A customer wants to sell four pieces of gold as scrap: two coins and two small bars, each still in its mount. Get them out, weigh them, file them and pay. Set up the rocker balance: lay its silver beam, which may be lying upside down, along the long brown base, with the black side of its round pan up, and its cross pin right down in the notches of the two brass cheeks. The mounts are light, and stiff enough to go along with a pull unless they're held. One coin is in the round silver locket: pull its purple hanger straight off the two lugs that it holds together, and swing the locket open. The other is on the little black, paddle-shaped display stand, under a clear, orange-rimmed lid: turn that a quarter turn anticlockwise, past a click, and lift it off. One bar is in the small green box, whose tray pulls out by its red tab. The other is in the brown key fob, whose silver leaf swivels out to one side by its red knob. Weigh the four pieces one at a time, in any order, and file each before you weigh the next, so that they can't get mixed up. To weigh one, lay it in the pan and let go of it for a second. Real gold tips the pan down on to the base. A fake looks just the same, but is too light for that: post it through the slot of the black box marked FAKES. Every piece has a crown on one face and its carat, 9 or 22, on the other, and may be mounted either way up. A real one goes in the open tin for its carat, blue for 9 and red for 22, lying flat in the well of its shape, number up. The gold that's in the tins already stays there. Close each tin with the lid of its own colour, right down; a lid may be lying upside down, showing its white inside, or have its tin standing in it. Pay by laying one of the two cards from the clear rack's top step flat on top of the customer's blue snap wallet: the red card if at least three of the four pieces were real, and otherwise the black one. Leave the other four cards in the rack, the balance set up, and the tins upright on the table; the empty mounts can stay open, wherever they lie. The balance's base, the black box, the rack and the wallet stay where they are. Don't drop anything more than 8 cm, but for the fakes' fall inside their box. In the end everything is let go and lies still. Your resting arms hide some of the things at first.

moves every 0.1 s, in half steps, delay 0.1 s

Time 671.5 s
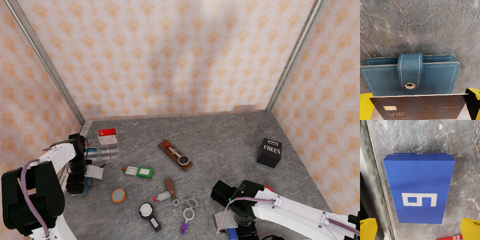C547 R556688290521598499490504599078 L390692335476597494512497401084

L501526520506500502500
L501528520
L501526520
L501524518
L499522518
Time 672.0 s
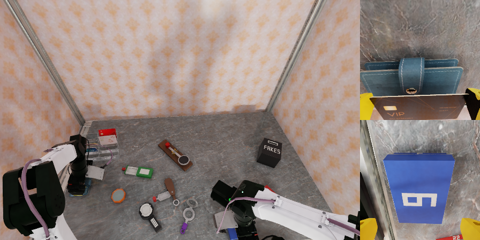C547 R556688290521598499490504599078 L390694336476597495511498401084

L499520516
L499520516
L499520516
L501518514
L502514508
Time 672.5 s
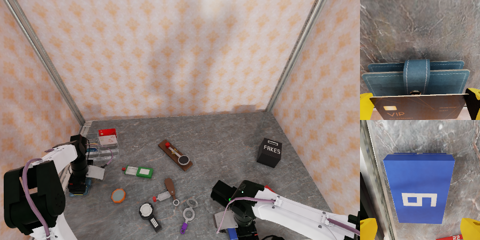C547 R556688290521598499490504599078 L390695337476597496511499401084

L500506506
hold
hold
hold
hold
